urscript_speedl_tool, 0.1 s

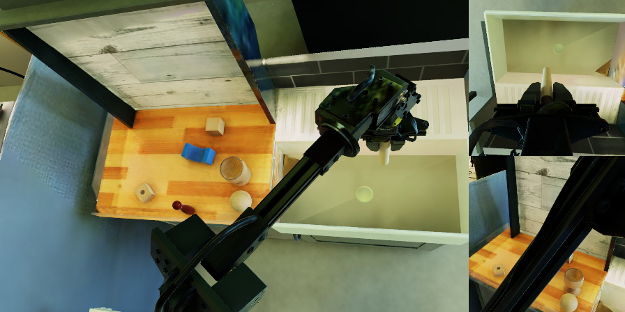R 45 550 192, 3 100 1, -100 3 8, 15. Camera 792, -30 90 32, 95 31 0

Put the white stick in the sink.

speedl(in_tool([0.024, -0.096, 0.242, 0.00, -0.01, 0.04]), a=5)
rq_move(255)
